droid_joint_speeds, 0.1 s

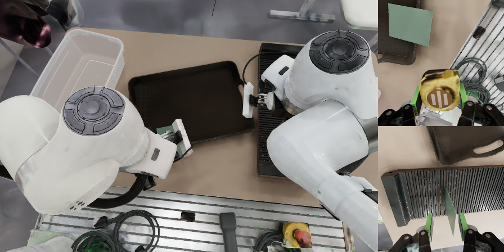R joints 5 -17 22 -136 -8 125 -61, 440 -229 301, 17 -16 -97, 99 5 16, 42. L joints -31 -28 -15 -146 -6 118 17, 273 127 291, 1 1 -100, -83 -55 -1, 59. Camera 162 -2 889, 36 4 -93, 11 -99 -1

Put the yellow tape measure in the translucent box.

[0.16, -0.40, 0.52, -0.61, -0.19, 0.95, 0.74, 0.50, 0.19, 0.23, 0.50, 0.17, 0.25, 0.04, 1.02, 0.78]
